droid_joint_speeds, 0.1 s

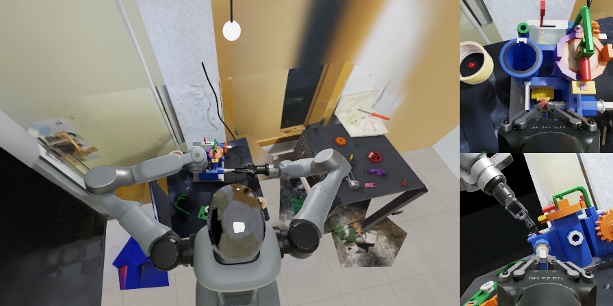R joints -159 -54 63 78 120 40 -64, 459 -30 87, 8 100 0, 93 -7 -35, 12. L joints 142 42 -100 -116 -160 18 -68, 469 121 113, 35 -5 -93, -6 -100 3, 8. Camera -173 16 1247, 54 -3 -84, -8 -100 -2

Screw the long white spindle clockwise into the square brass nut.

[-0.03, 0.02, 0.04, 0.01, 0.35, -0.68, -0.19, 1.00, 0.00, 0.00, 0.00, 0.00, 0.00, 0.00, 0.00, 1.00]
